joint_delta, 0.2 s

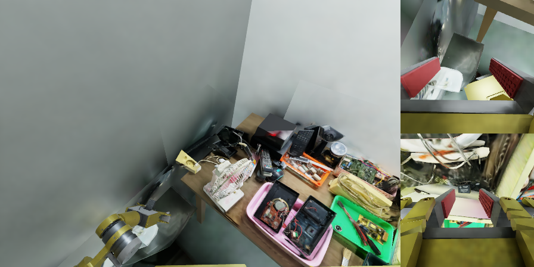R joints -106 54 -52 99 40 -105 -77, 197 -786 111, 0 1 -100, -79 61 1, 46. L joints -70 -97 138 -109 30 73 -23, 383 178 28, 45 -17 -88, -34 -94 1, 83. Torso joints 268. Base. Camera 62 0 857, 68 -1 -73, -2 -100 0

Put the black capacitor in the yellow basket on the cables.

R509476525528523445511501 B500500500
